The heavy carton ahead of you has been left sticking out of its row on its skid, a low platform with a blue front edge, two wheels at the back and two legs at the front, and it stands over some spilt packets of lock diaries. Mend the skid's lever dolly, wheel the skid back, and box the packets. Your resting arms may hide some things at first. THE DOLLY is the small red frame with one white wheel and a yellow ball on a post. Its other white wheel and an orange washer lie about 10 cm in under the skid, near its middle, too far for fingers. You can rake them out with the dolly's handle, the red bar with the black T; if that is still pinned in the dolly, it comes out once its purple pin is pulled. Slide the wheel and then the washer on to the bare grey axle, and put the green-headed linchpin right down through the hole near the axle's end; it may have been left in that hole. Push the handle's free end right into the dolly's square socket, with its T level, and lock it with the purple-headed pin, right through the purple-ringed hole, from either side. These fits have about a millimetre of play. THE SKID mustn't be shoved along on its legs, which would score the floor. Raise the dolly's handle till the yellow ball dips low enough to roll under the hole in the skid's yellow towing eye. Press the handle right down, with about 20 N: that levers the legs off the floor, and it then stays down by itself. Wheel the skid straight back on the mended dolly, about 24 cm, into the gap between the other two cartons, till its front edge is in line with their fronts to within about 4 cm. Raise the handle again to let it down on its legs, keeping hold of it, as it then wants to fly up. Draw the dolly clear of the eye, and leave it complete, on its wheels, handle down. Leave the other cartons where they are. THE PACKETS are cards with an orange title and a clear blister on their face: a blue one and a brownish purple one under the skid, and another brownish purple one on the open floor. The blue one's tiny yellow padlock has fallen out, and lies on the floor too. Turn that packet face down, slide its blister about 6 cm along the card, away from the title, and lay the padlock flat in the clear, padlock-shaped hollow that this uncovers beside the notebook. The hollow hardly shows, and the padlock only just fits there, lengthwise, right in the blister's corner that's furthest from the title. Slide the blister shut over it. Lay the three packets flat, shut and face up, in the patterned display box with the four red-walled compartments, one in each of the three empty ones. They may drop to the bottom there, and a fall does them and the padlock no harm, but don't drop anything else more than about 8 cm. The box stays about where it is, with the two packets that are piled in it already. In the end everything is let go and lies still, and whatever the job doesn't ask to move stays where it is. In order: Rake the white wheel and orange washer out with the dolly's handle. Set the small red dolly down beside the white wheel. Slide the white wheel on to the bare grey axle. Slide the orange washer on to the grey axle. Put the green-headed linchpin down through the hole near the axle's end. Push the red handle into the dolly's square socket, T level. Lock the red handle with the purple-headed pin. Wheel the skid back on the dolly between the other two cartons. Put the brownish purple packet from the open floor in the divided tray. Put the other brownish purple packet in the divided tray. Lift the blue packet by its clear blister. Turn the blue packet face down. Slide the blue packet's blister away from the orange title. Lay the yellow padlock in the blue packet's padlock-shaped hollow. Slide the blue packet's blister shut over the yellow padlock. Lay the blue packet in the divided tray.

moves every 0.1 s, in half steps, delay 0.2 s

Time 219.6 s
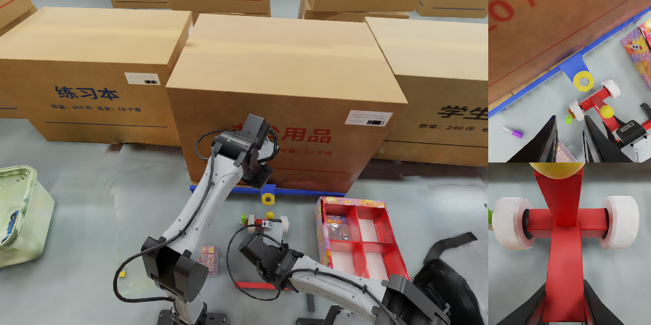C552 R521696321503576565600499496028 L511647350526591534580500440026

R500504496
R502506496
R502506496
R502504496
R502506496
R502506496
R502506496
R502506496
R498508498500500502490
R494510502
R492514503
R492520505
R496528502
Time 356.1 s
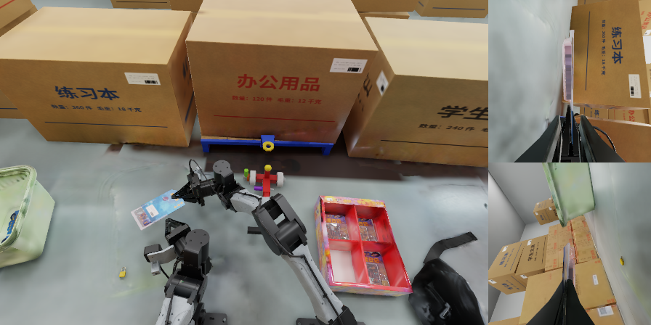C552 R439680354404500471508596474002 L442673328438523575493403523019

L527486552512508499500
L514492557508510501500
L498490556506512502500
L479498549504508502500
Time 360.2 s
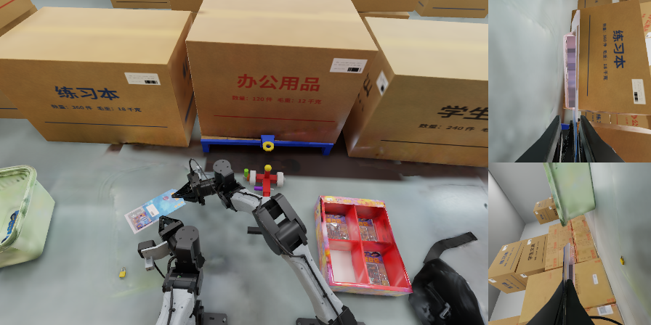C552 R440680354404500471508596475002 L438674330437523574494403525019

L515498491
L516494493500502498500
L518490495
L518486495504502498500
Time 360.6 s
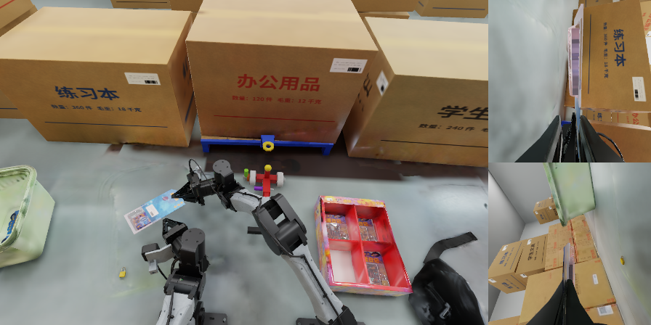C552 R439680354404500471508596475002 L440675328437523574494403525019

L512486497
L506486500
L502488502
L504488504
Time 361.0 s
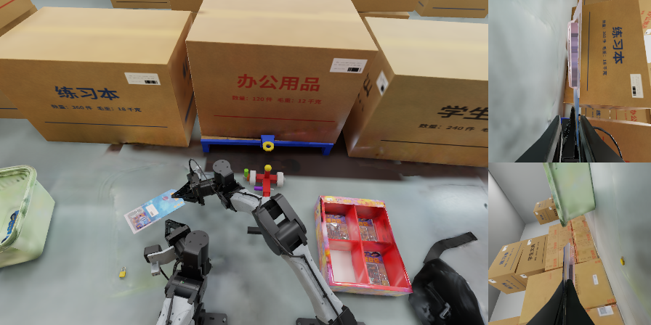C552 R439680354404500471508596475002 L442674327437522575495403524019

L504488504
L504488504
L504488504
L504488504
L504492504
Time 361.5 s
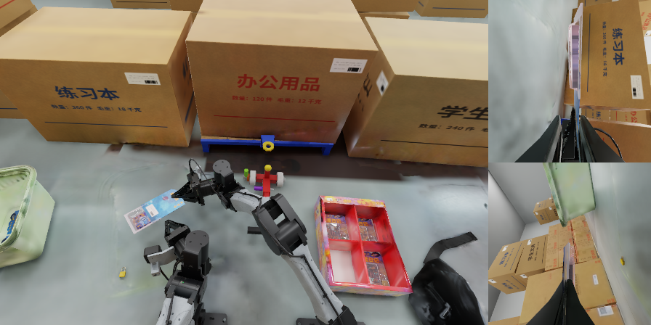C552 R439680354404500471508596475002 L442674327437523574494403524019

L502496502
hold
hold
hold
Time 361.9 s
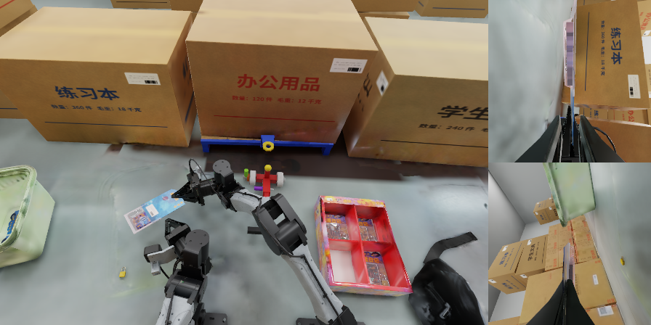C552 R439680354404500471508596475002 L442673328438522575493403523019

R500502500529500510499 L498508494490510507521
R500502500557500518499 L495518486481520511521
R500502500553500517499 L486526471473530518510
R500502500537500512499 L477538457469536524500
R500502500520500507499 L481558453460544529500
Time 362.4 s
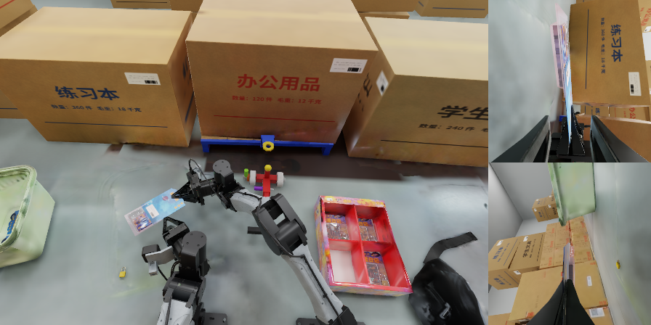C552 R439680354404500471504599487002 L441671326440522577496403524039

R500502500510500503499 L493574458450554531500
R500502500506500504499 L504582468442562532500
L514580473444570530500
L523568479450576527500
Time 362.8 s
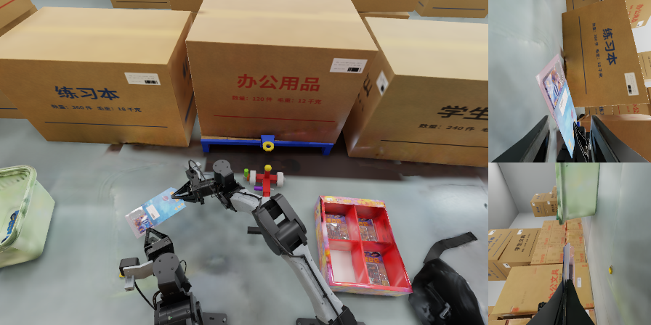C552 R439680354404500471501600497002 L429671314441522578512407535039

L527550484460582529500
L525534488466582530500
L522514493474584536500
L516500499479582541500
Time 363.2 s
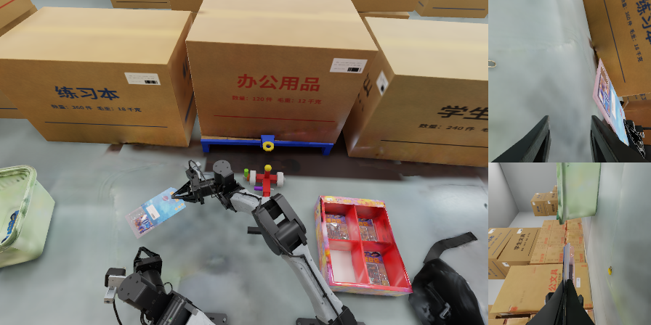C552 R439680354404500471500600499002 L424683306450540577521420556039

L502496494481576545500
L493500490481568545500
L489504489481562545500
L487510491481558541500
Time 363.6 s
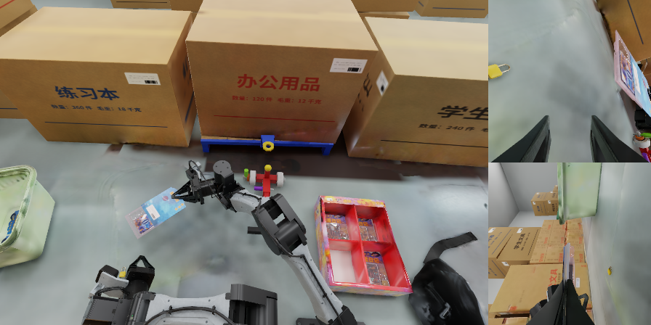C552 R439680354404499471499600499002 L422687302474552581547434558039

L485512489480554539500
L481516491478550535500
L479522489476548534500
L480524493474546530500
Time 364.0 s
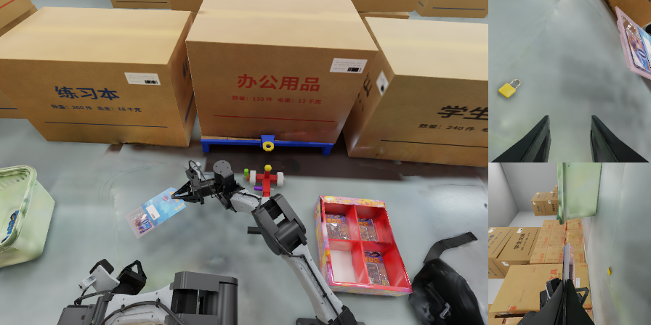C552 R439680354404499471499600499002 L418689300485558580568447551039

L480526495474544528500
L482528501474544526500
L482530501473542524500
L480530503473542524500
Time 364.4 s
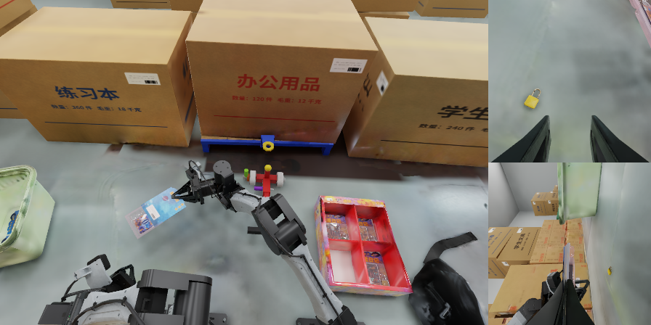C552 R439680354404499471499600499002 L412692298491567573585467541039

L476530504473542524500
L486522501481530517500
L486522501483526515500
L490520501485524513500
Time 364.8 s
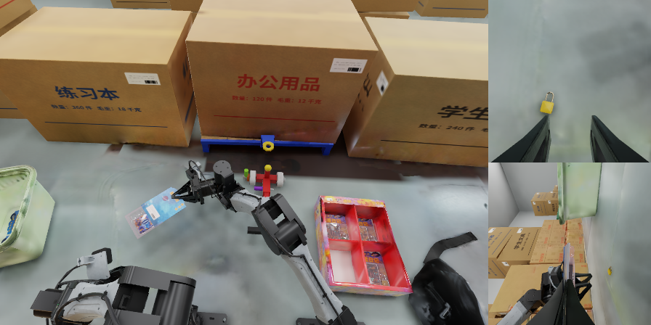C552 R439680354404499471499600499002 L407696299496578563596485525039

L488520503485526511500
L494516502490520507500
L496516502490518507500
L496516502492518505500
